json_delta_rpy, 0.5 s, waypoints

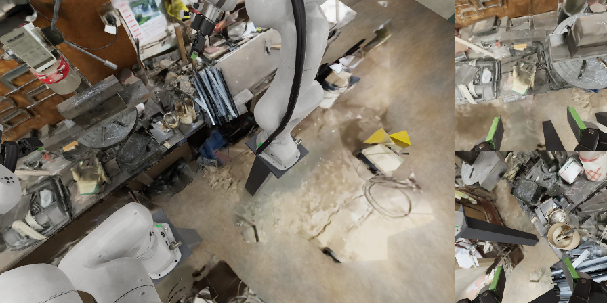R 500 -275 407, -12 73 -67, 77 -36 -53, 80. L 351 405 588, 48 1 -88, -3 -100 -3, 88. Camera -186 79 1179, 27 -22 -94, -64 -77 0

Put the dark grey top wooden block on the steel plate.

{"right": {"position": {"x": 0.3, "y": 160.3, "z": 98.1}, "rotation": {"roll": 14.5, "pitch": -28.3, "yaw": 9.4}}}
